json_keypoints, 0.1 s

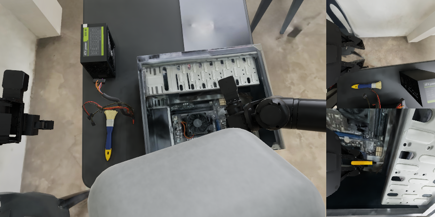R 310 -284 39, 23 -38 -90, 16 -90 42, 15. L 304 397 145, 18 11 -98, -11 -99 -13, 38. Camera 148 19 887, 24 -2 -97, -7 -100 0
{"right": {"points": [281.8, -239.1, 146.5, 307.3, -268.7, 31.7, 312.7, -300.0, 46.3]}, "left": {"points": [282.1, 383.8, 261.9, 300.4, 368.6, 140.8, 306.7, 425.5, 148.3]}}

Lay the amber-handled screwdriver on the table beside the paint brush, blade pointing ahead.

{"right": {"points": [279.3, -238.3, 149.3, 304.6, -274.5, 37.3, 307.8, -292.4, 45.6]}, "left": {"points": [282.2, 384.0, 261.9, 300.4, 368.8, 140.8, 306.7, 425.5, 148.3]}}
